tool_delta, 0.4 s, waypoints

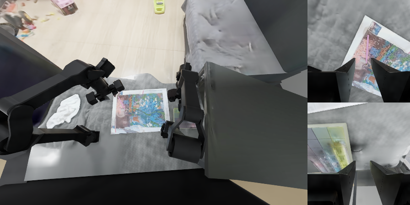R 191 555 198, 34 94 -5, 7 3 100, 28. L -250 530 205, -1 100 -3, 86 2 51, 30. Camera 645, 0 95 31, 100 0 0

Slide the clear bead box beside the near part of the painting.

done
